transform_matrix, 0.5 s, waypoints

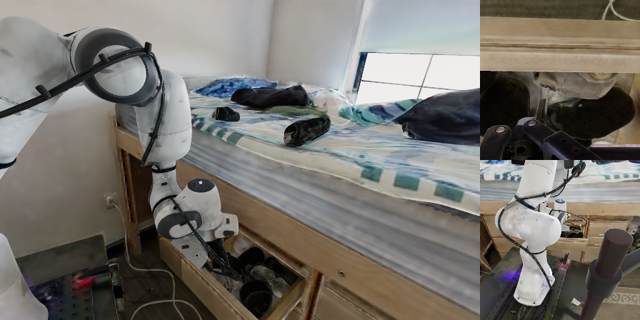R 502 20 -467, 18 6 -98, -24 97 2, 88. Camera 202 -506 177, 53 75 -39, 83 -55 6
matrix: -0.954 -0.238 0.181 0.502 -0.231 0.971 0.062 0.020 -0.190 0.018 -0.982 -0.467; gripper: 0.088

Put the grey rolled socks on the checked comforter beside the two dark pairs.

matrix: -0.958 -0.201 0.204 0.528 -0.196 0.980 0.048 0.022 -0.210 0.006 -0.978 -0.548
